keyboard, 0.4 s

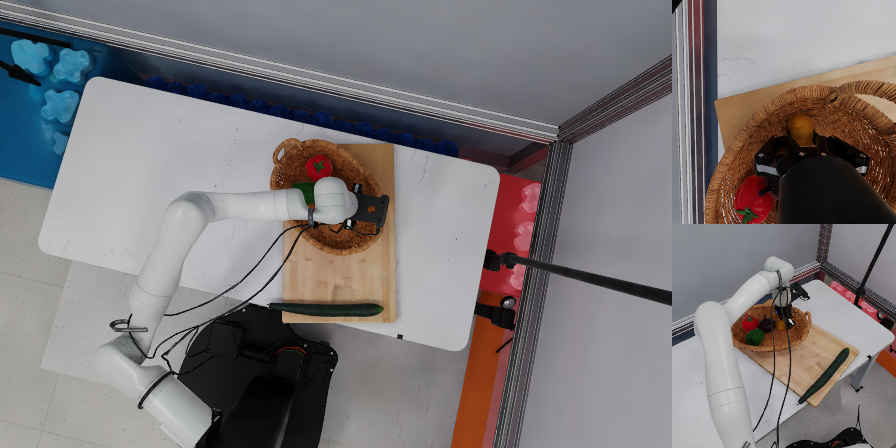R 67 1293 184, 20 97 10, -21 14 -97, 47. Camera 1343, 0 99 10, 100 0 0

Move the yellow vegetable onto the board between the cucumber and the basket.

> a3 r23 s5 x45
